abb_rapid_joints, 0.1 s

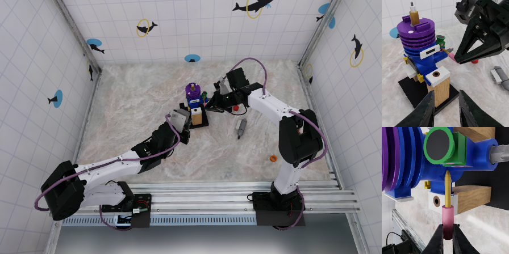R joints 24 104 78 -32 -39 31, 365 -36 153, 15 74 -65, 14 -67 -73, 9. L joints -53 67 33 16 -22 -8, 276 49 202, 84 -46 -29, -48 -88 1, 23. Camera -174 2 945, 49 4 -87, 0 -100 -4
T_ROB_R: MoveAbsJ [24.2,104.1,78.4,-31.5,-38.9,30.6], vmax, fine, tool0;
T_ROB_R: g_MoveTo 9.1;
T_ROB_L: MoveAbsJ [-53.3,67.4,32.6,16.2,-22.3,-8.0], vmax, fine, tool0;
T_ROB_L: g_MoveTo 22.6;

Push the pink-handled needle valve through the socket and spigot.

T_ROB_R: MoveAbsJ [24.1,105.5,79.4,-33.3,-38.3,29.9], vmax, fine, tool0;
T_ROB_R: g_MoveTo 1.5;
T_ROB_L: g_MoveTo 21.9;
